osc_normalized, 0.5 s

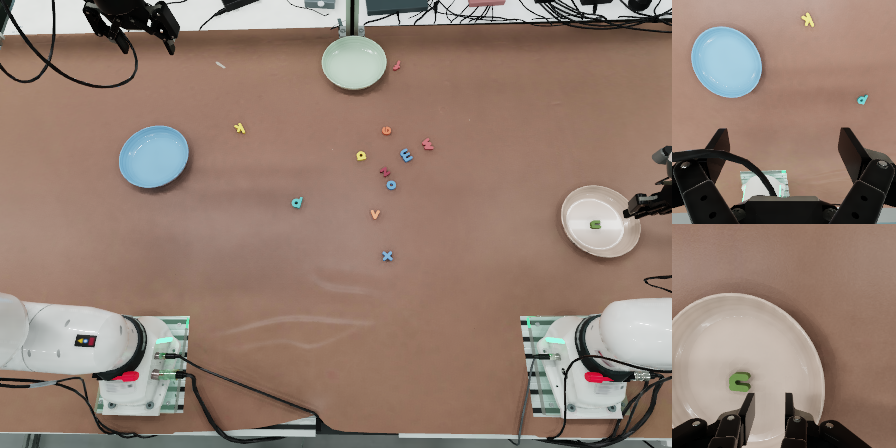R 310 -695 77, 1 17 -99, -3 -98 -17, 28. L 535 403 416, -4 1 -100, -6 -100 -1, 89. Camera -42 22 1037, 33 3 -94, 0 -100 -3

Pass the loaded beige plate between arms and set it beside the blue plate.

[0.003, -0.192, -0.032, 0.253, -0.010, 0.002, 0.37, 0.000, 0.000, 0.000, 0.000, 0.000, 0.000, -1.00]
